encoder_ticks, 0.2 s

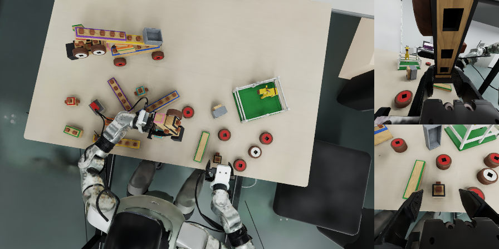R joints 27 -73 -6 -50 84 27 -35, 212 -195 59, 71 9 -69, 13 -99 0, 71. L joints -42 43 -33 14 -66 4 -63, 292 12 166, 6 -98 19, -97 -1 23, 31. Camera 268 -50 935, 7 1 -100, 25 -97 0
2360,1217,1975,1475,3002,2356,1653,71,1574,2536,1674,2208,1298,2097,1333,31

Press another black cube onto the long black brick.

2372,1218,1978,1473,2998,2357,1659,72,1574,2536,1674,2208,1298,2097,1333,0
